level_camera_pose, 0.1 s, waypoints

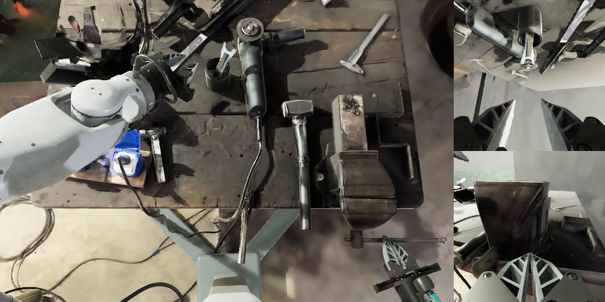R 355 804 7, -29 26 92, 95 0 30, 0. L -77 649 370, 53 51 68, -81 5 59, 31. Camera 888, 0 97 26, 100 0 0
R589701252471526592595500530000 L481662343553551568419505559031

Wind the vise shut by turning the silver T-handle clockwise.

R590709252471526592595499530000 L481662343552552568419504559032
